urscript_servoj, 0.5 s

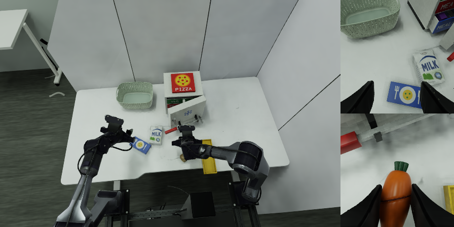R joints 59 106 -53 -52 39 102, 274 -56 66, 55 -4 -84, -4 -100 2, 31. L joints -8 60 -45 -17 41 26, 278 229 226, 61 -26 -75, -40 -92 0, 51. Camera -99 32 1038, 48 -1 -88, -7 -100 -2
servoj([1.0319, 1.8455, -0.9271, -0.9137, 0.6891, 1.7804]) # right
rq_move(176) # right
servoj([-0.1478, 1.0517, -0.7858, -0.3021, 0.7107, 0.4529]) # left
rq_move(124) # left

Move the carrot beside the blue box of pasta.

servoj([1.2095, 1.8456, -0.9885, -0.8539, 0.7543, 1.7723]) # right
rq_move(255) # right
rq_move(127) # left
